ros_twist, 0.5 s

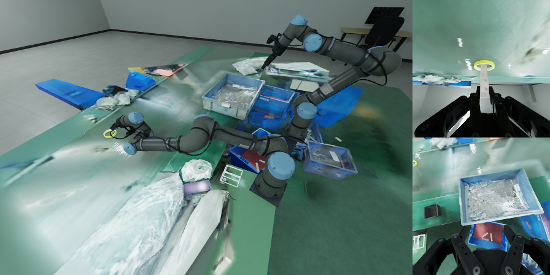R 373 -337 403, 44 1 -90, 0 -100 -1, 87. L 1058 550 112, 84 21 -49, -25 97 -1, 24. Camera 28 829 803, 43 -58 -70, -80 -60 0

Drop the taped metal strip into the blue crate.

right_twist: {linear: {x: 0.000, y: 0.000, z: 0.000}, angular: {x: 0.00, y: 0.00, z: 0.00}}
right_gripper: {position: 0.087}
left_twist: {linear: {x: -0.045, y: -0.023, z: 0.003}, angular: {x: -0.01, y: 0.04, z: 0.00}}
left_gripper: {position: 0.000}
